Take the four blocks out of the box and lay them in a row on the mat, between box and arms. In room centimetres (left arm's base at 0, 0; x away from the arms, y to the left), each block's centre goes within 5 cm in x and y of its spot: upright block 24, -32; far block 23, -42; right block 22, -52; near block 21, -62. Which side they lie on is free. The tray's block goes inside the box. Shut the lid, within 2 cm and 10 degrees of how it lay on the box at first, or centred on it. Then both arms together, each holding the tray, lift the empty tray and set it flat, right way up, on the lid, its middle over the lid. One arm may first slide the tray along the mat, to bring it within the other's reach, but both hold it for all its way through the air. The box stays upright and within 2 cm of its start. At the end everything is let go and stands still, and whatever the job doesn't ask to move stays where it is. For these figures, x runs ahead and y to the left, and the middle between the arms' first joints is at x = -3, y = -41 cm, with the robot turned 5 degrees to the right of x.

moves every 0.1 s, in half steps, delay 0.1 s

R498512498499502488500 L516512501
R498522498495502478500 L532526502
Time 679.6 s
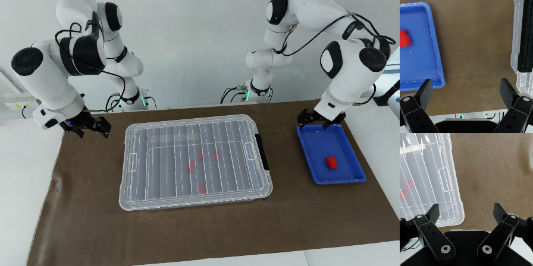C557 R405672349504600503400504506088e391628462 L607684365498600506400498502087e597629479

R496542494493506457494 L562548504498498500500
R490556493489506443494 L586568505
R484564501486508435490 L606584509496498500494
R482566507484508431495 L615594513496498498494
R487564511482510429491 L619598515496496498491
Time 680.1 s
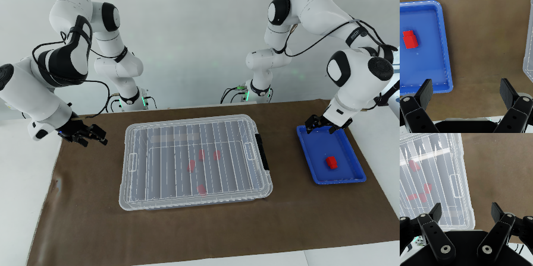C557 R404682345536593499407536509078e389627464 L621695365498600505400498500082e599630479

R491562513482510429495 L619598515
R493562512482512431491 L619598515496498498495
R495560510482512431495 L620596511
R496558506482512431491 L618596511496498498495
R496558502484512431495 L618596509
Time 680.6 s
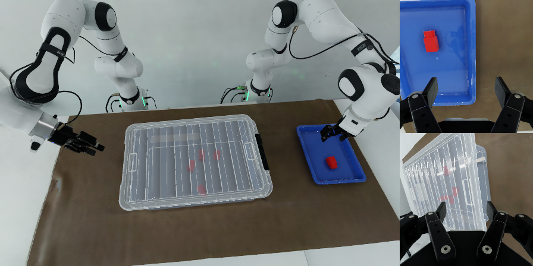C557 R402694345573568489433573509068e385627465 L644713367498600503400499497076e603631477

R498560496484512431491 L616596509496498498495
R500562494486512431500 L616596507496498498500
R504566494486510433495 L604586506496496500495
R506568494486508439500 L594578504
R512570495487508443500 L570558500
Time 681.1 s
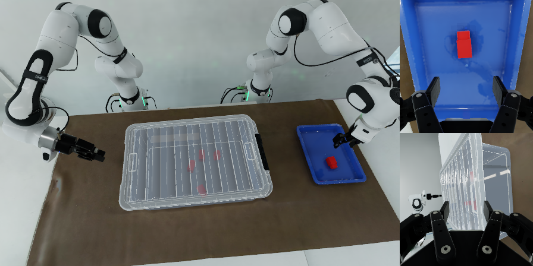C557 R403707345593532480469595506059e381630456 L666731370500600502400500494069e608633470

R518572495487508445500 L552542497
R520562495489508451500 L531522492
R518552497489508457500 L515506489
R510528497492506471500 L507498488
R502506496493506482500 L503494488
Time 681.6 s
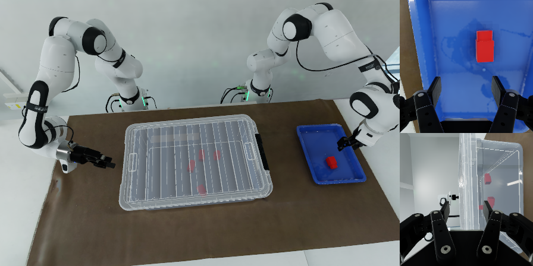C557 R407720345597505476495600503058e378636443 L672737371500600502400500494068e611636467

R498488494495504490500 L503496490
R496480494495504492500 L503496490
R496480496494504494500 L502498492
R496480494494504494500 L504500496
R496484496494504496500 L504502498
